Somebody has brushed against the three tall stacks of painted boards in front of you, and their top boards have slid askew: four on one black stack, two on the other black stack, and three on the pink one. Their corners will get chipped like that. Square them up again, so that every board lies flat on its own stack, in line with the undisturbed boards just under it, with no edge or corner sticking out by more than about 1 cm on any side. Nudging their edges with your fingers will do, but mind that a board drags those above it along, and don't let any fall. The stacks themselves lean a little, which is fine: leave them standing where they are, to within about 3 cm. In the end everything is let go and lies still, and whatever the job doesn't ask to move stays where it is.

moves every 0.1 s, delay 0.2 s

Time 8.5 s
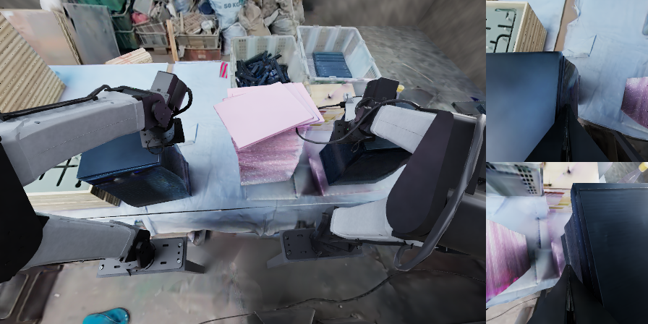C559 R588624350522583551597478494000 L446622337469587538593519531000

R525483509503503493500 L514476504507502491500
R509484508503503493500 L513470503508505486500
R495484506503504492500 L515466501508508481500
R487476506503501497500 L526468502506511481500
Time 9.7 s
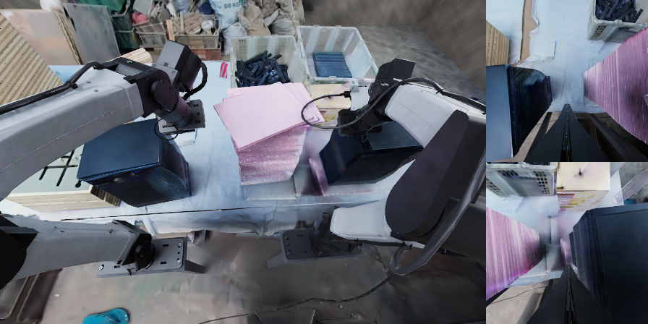C559 R581613350503588548600494504000 L472605340505588548599490509000

R463471517501491509500 L514494499500503495500
R463473517501492507500 L506495499500501496500
R468476516501494505500 L504495499501501497500
R474478514501496504500 L503495499
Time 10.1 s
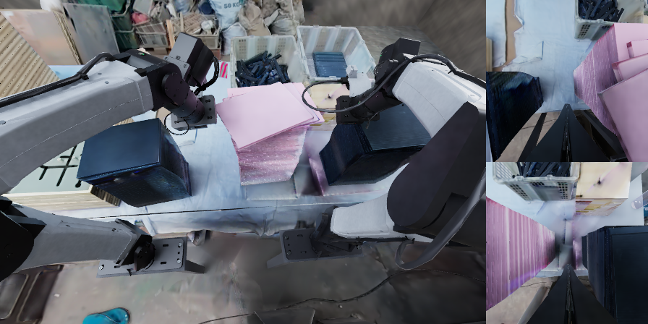C559 R572607353490589545599504513000 L478604340511588547599485505000

R477480512501497504500 L503496499
R480482511502498504500 L502496500
R482483510502499504500 L502496500
R484484508502499503500 L501496500
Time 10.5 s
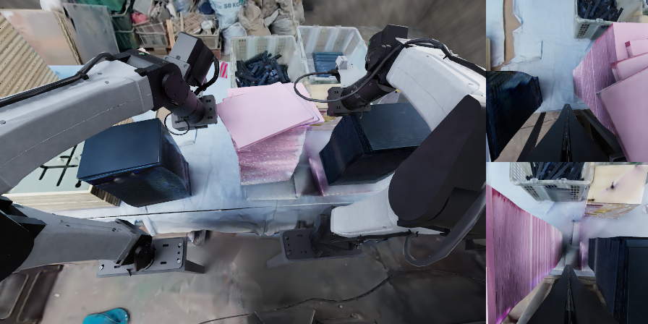C559 R566604355486589543598507517000 L479604340512588546599484505000

R484484508502499503500 L500496500
R485484508501498503500 L500496501
R485484509501498503500
R486485509502498503500
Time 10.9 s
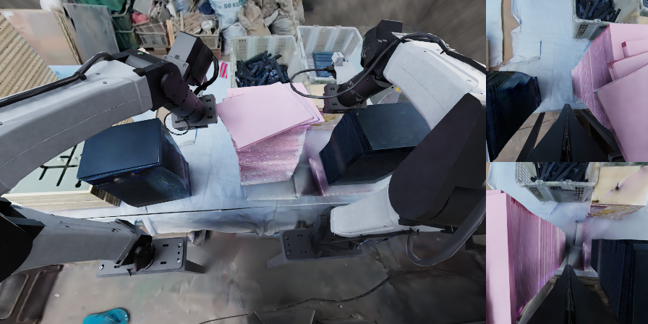C559 R563603356485590541598509518000 L479603340513587547598483504000

R488486507503499502500
R491487506503499502500
R492487506503499502500
R492487506503499502500
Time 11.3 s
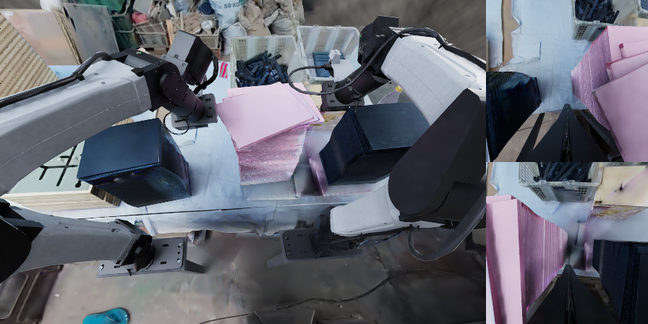C559 R561602357484590540598509519000 L479603340513587547598483504000

R492487506503499502500
R494490504
R496494502
R498497501
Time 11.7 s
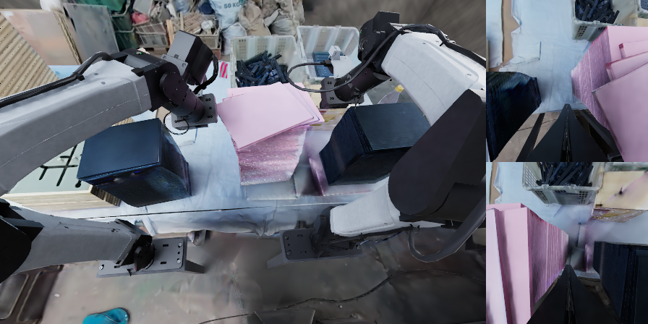C559 R560600358482589542597510520000 L479603340513587547598483504000

R499498501
hold
hold
hold
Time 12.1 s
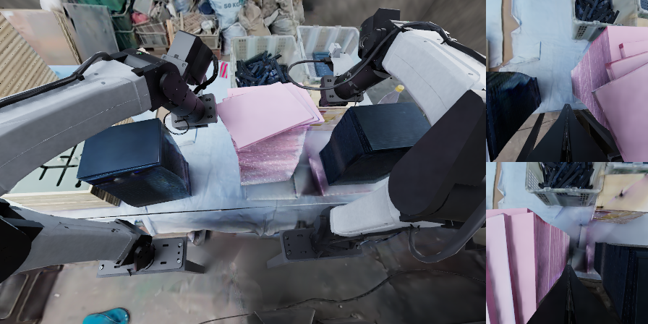C559 R559599358482589543597511520000 L479603340513587547598483504000

R492501497499499502500 L508500504500500499500
R484501495499498504500 L516500508500501497500
R478501493499497507500 L523501514500503495500
R477502490499496509500 L525503518499504493500
R477502488498496509500 L525505519499505492500
R476504486498496509500 L524504519499506491500
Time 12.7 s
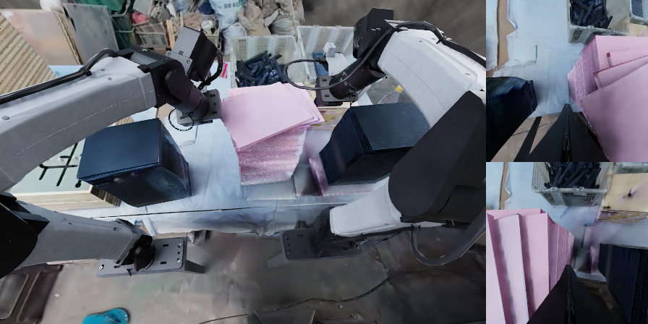C559 R554598358476588542596516523000 L484602345518585549598478502000

R476505485498497508500 L524504516498505492500
R473507485497496508500 L524504513498505494500
R473507487497497507500 L523504510498504496500
R473508488497497506500 L523503508498503497500
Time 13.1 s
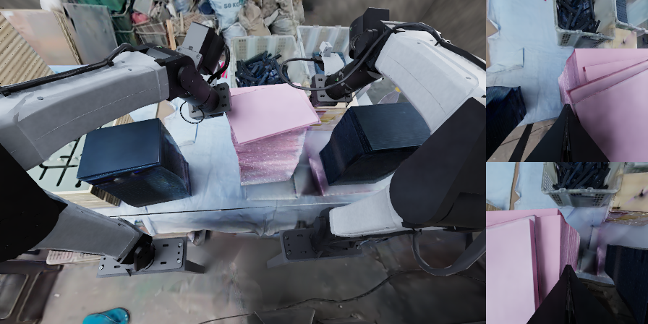C559 R549598356471586541595520525000 L491602350526583549596471499000

R477508488498498505500 L522502505498503497500
R477508488498498506500 L522502503498503497500
R492508489497497506500 L506502496498504497514
R506507490496496507500 L491503490498505497505
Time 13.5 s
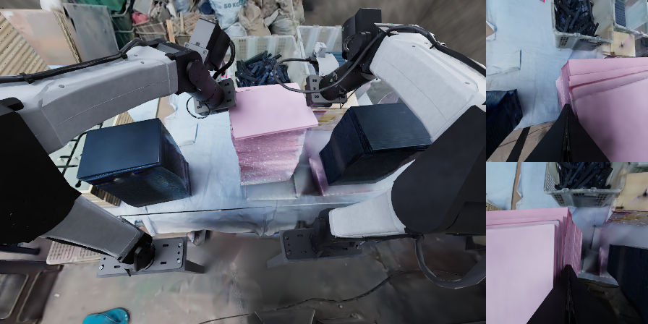C559 R547598356473586543596518523000 L493602354525583550596470501000

R517506491496495507500 L481503487498506497500
R517504480495496502500 L474493482498505500512
R515501471496498497500 L468484483498502505518
R511496467497499494500 L471481483498501507509
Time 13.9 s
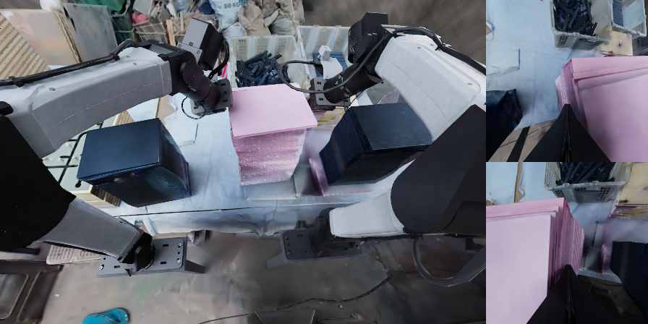C559 R550599352468587537594525523000 L488600352529582549595468498009

R513495461498501492500 L474473488500501507521
R515501456496503490500 L473466492502499508521
R516506454494504489500 L472464492503499509510
R513507455493505488500 L470463492503498510522
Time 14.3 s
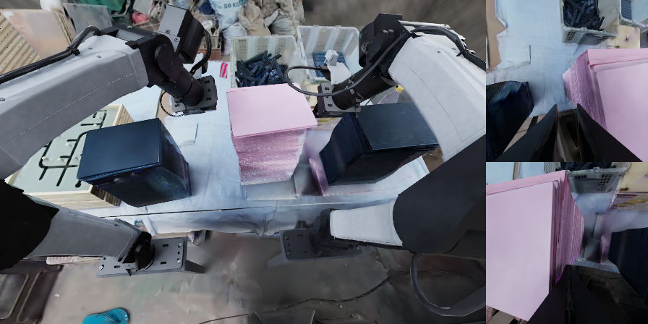C559 R551596341471590533595522523000 L480594345523586544597474500038

R509507456493505488500 L468464492503498511522
R506508457492505488500 L468465493503497511510
R495510466493505488522 L468465492503497511521
R486512476494505489522 L467465491502497512521
